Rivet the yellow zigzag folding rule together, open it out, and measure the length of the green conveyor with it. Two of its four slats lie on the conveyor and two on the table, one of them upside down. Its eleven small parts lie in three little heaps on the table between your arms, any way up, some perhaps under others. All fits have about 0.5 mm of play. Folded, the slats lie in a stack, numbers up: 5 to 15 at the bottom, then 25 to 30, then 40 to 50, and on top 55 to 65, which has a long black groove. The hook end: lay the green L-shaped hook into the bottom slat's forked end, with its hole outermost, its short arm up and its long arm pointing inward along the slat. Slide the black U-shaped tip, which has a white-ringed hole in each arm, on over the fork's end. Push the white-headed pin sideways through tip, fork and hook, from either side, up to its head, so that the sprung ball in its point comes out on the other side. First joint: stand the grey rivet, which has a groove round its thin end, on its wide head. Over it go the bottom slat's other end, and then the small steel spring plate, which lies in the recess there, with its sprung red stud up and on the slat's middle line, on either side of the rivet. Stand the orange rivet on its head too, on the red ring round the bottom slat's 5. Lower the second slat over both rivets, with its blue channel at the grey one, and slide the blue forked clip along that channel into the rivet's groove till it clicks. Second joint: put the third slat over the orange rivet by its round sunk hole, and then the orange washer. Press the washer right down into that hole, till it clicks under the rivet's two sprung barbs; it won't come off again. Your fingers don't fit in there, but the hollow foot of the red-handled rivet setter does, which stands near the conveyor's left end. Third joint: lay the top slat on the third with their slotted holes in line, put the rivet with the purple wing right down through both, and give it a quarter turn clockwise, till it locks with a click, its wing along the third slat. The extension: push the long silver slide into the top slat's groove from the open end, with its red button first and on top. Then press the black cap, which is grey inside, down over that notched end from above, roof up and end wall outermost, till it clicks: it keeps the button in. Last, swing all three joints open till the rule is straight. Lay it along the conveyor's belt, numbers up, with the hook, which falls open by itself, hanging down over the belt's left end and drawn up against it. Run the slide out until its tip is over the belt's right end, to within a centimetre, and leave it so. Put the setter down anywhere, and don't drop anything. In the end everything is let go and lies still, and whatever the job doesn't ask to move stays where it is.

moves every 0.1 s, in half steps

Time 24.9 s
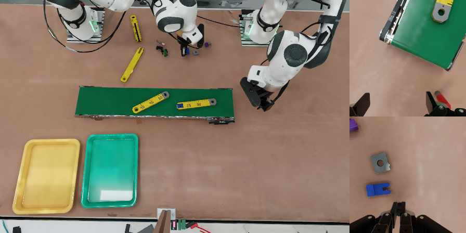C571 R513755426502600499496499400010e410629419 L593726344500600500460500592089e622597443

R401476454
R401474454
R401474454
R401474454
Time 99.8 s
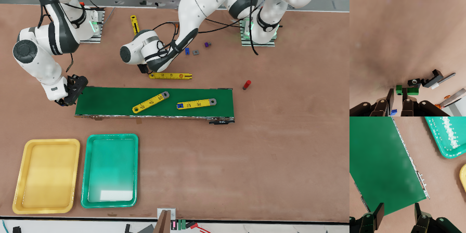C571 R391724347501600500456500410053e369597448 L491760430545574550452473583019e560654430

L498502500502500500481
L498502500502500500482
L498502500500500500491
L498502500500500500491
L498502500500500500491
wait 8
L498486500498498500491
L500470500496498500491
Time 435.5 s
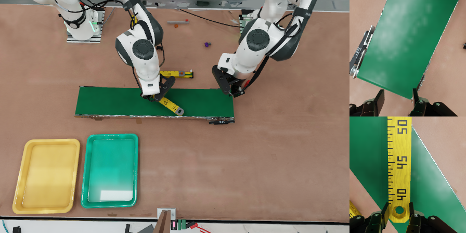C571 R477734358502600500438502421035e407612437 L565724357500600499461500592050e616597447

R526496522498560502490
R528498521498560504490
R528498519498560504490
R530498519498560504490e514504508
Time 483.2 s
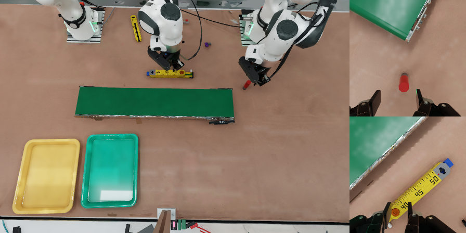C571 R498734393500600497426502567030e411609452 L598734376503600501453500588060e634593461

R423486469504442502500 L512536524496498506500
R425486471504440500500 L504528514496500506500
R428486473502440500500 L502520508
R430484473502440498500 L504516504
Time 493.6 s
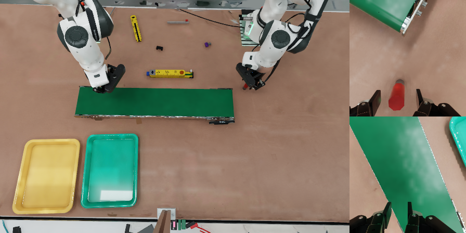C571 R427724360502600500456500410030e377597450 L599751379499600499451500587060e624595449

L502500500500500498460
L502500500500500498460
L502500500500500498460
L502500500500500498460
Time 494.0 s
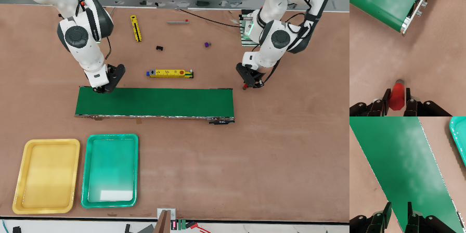C571 R427724360502600500456500410030e377597450 L599751379499600499451500587026e624595449

L502500500500500498471
L502500500500500498477
L502500500500500498477
L502500500500500498477
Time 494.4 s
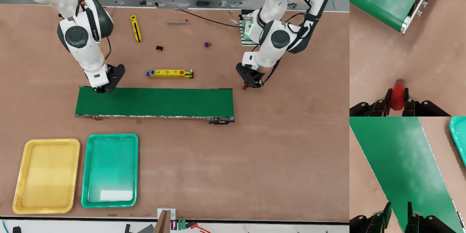C571 R427724360502600500456500410030e377597450 L599751379500600499451501587023e624595449

hold
hold
hold
hold
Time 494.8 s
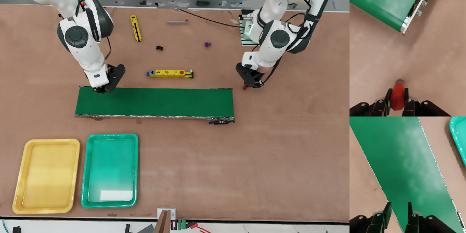C571 R427724360502600500456500410030e377597450 L599751379500600499451501587023e624595449

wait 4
L500482500
L498464500
L480426502
L462392501
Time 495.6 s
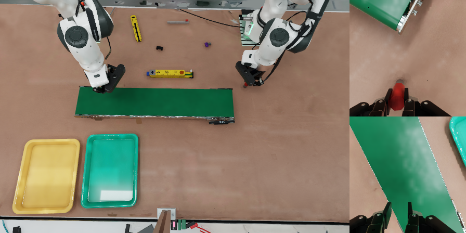C571 R427724360502600500456500410030e377597450 L598747380502600501451500587023e628594453

L442366501
L432352503496500506490
L424380507496500504490
L416412510
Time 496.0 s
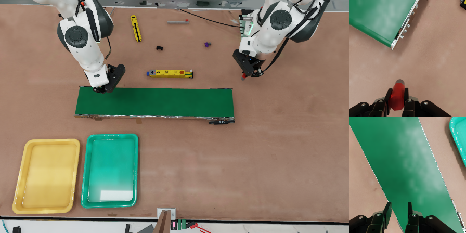C571 R427724360502600500456500410030e377597450 L589728382501600500451501587023e637593466

L418446509
L406476512
L396492514
L386500514
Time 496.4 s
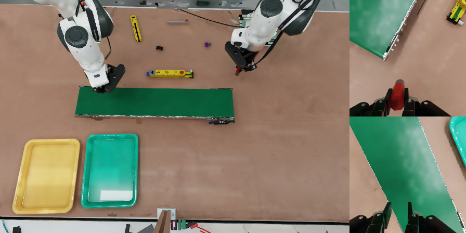C571 R427724360502600500456500410030e377597450 L579722385501600497451503587023e638594470

L406506508504500504490
L402510506506500504490
L398514506506500502490
L384514508506500502490
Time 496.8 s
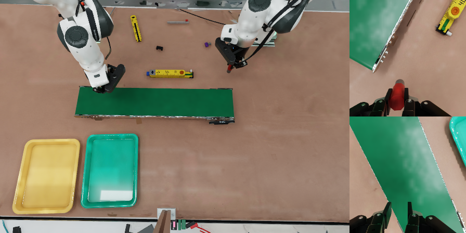C571 R427724360502600500456500410030e377597450 L568721388501600496452503588023e635593468

L400516506506500502490
L394518508506500502490
L390518508508498502490
L380516510506498504490
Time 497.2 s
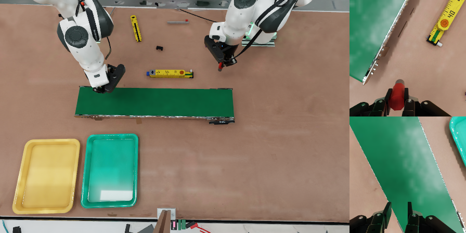C571 R427724360502600500456500410030e377597450 L557721390501600496452504588023e630593465

L398516508506500504490
L394518510508500502490
L390520512508500502490
L378518516508500502490
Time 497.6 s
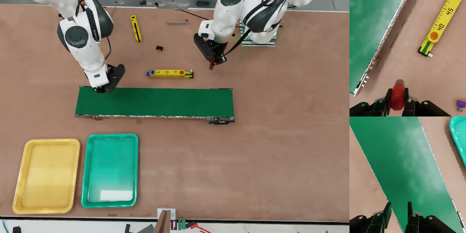C571 R427724360502600500456500410030e377597450 L546721392501600496452504588023e625593462

L396520514508500502490
L392522516508500502490
L388522516508498502490
L376520520508498502490
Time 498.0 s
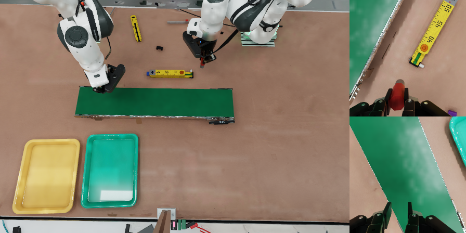C571 R427724360502600500456500410030e377597450 L535721394501600496452504588023e619594459

L394520516508498502490
L394536518508500502490
L394550518508500502490
L396556518508500502490
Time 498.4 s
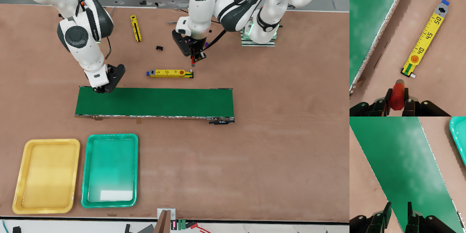C571 R427724360502600500456500410030e377597450 L525722397501600496453504588023e612596455

L408572516508500502490
L422582509508500504490
L434584505506498504490
L444580503506498504490
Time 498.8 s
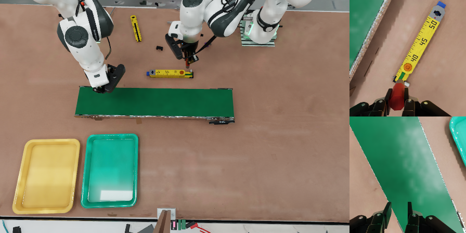C571 R427724360502600500456500410030e377597450 L519730398502600497453504588023e605598452

L448562503506498504490
L452554503504500506490
L456548503504500506490
L460546505504500506490
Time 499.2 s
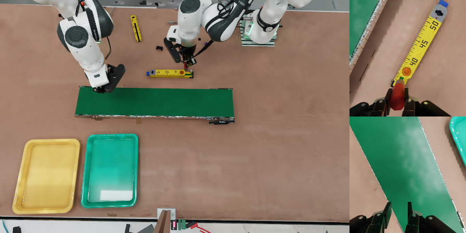C571 R427724360502600500456500410030e377597450 L517734398502600497453503588023e601600449

L462546507504500506490
L462546507504500506490
L464546507504500504490
L466548507504500504490
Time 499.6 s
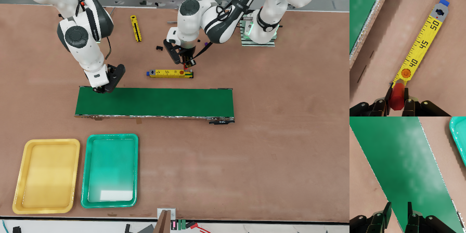C571 R427724360502600500456500410030e377597450 L517736398502600497453503588023e600601448

L466542505504500504490
L466538505504500506490
L466532505504498506490
L466530505504498506490
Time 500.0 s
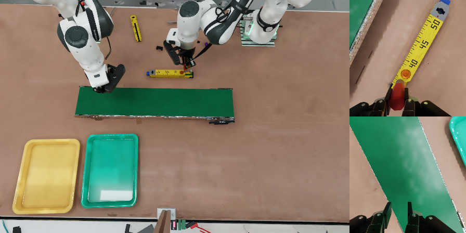C571 R427724360502600500456500410030e377597450 L517738398502600498453503588023e599601448

L466528505504498504490
L466528505504500504490
L470528505
L478522502
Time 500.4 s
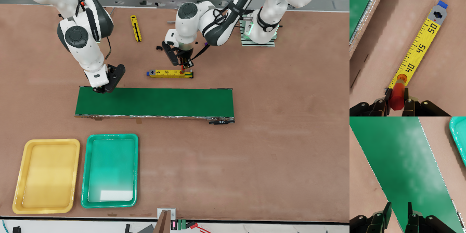C571 R427724360502600500456500410030e377597450 L514741399500600499452501588023e597603447

L488514500
L496504498
L502496496
L504492498
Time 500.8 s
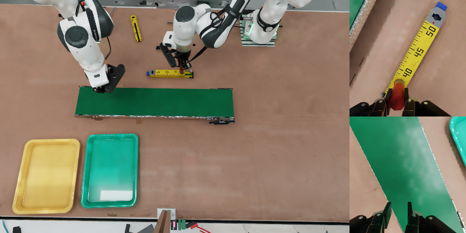C571 R427724360502600500456500410030e377597450 L512743399500600500452500588023e594604446

L506492498
L508494500
L506494502
L506494504
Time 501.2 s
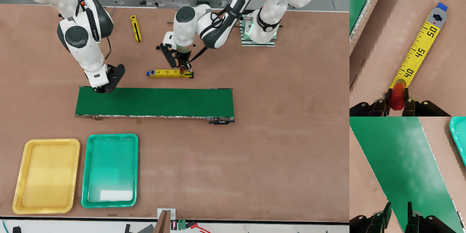C571 R427724360502600500456500410030e377597450 L512743398500600499453500588023e594604446

L506494506
L506494504
L506494504
L506494504
L508494504
L508496504
L508500504
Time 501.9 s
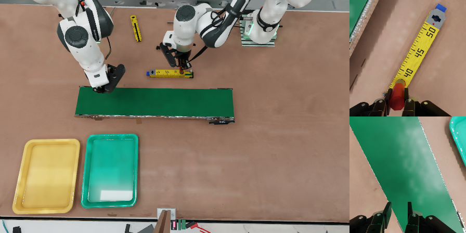C571 R427724360502600500456500410030e377597450 L512742398500600499453501588023e595604446

L508500504
L504502502
L502500502
hold
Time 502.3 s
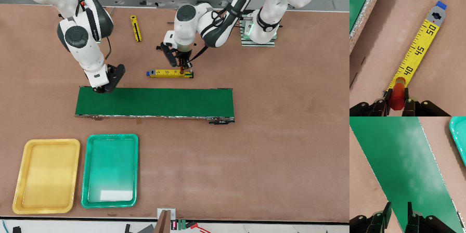C571 R427724360502600500456500410030e377597450 L513742399500600499453501588023e595604446

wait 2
L498504500
L496506500
L496506500
L496506500
L496506500
L498506500
L498506498
L496506498
L496506498
L496506498
L496506498
L496506498
L496506498
L496506498
L496504498
L496504498
L494502496
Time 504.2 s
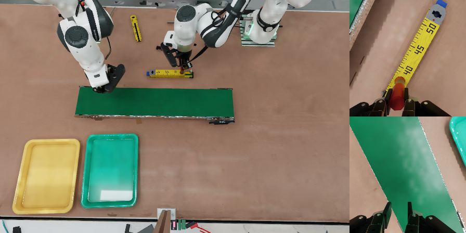C571 R427724360502600500456500410030e377597450 L513743399500600500453501588023e595604446

L494500496
L496500498
L496498498
hold
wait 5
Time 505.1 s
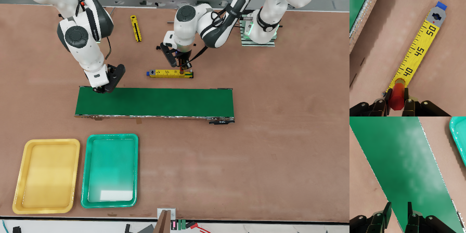C571 R427724360502600500456500410030e377597450 L512742398500600499453501588023e595604446

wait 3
L500504500
L500508500
L500512500
L500514500
L500514500
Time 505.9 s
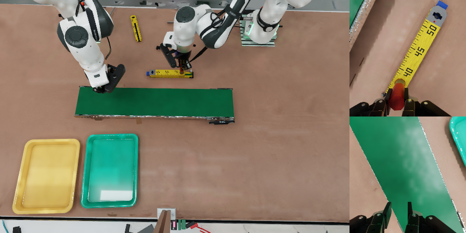C571 R427724360502600500456500410030e377597450 L512743398500600500453500588023e594604445

L500516500
L500516500
L500514500
L500512500
